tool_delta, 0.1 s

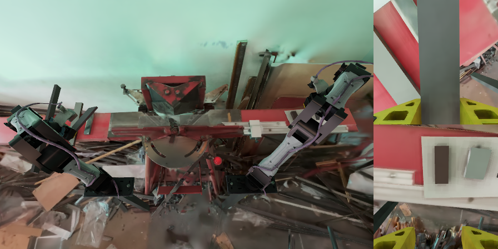R 533 760 482, -3 99 16, 99 1 13, 36. L -538 818 407, 21 91 36, 85 2 -53, 27. Camera 919, -2 88 47, 100 2 0

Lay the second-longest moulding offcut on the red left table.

R500500500500500500501 L495463505506501479473
